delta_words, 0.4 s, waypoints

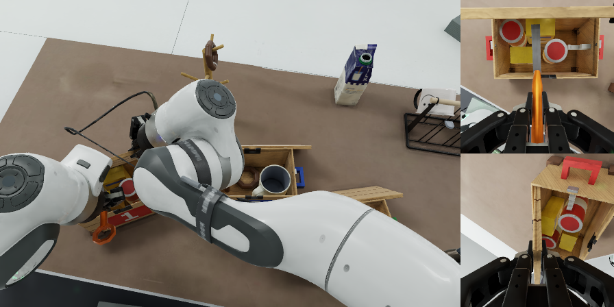R -227 661 339, -59 79 15, 33 41 -85, 11. L -282 669 208, -9 97 22, 94 0 35, 15. Camera 880, -1 89 45, 100 1 0

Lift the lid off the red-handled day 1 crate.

R right 3 up 39 away 3 tipaway 0 close 11 L left 6 up 2 near 56 tipaway 0 close 14
